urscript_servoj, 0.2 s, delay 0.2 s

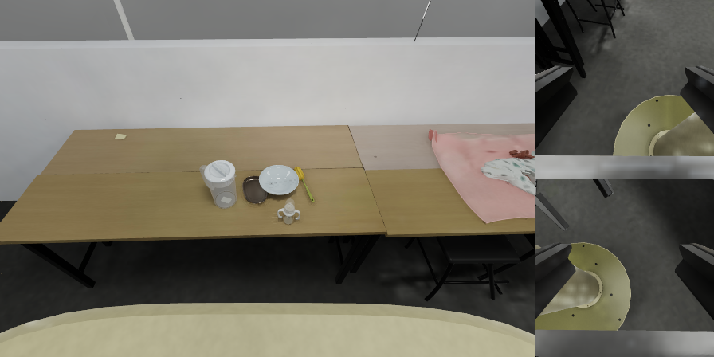R joints -103 62 44 -111 19 46 -16, 248 -103 194, 28 51 -81, 88 -48 0, 77. L joints -76 -79 156 -63 26 -7 -13, 246 18 98, 20 -79 -58, -97 -24 0, 78. Torso joints 433. Base. Camera 117 -1 1032, 66 0 -75, 0 -100 0
servoj([-1.7969, 1.0759, 0.7725, -1.9292, 0.3308, 0.8090, -0.2765]) # right
rq_move(2) # right
servoj([-1.3254, -1.3748, 2.7175, -1.0927, 0.4485, -0.1288, -0.2279]) # left
rq_move(0) # left
set_torso([0.433])
set_base([0.000, 0.000, 0.0000])

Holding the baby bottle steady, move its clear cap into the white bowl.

rq_move(4) # right
set_base([0.020, 0.000, -0.0025])
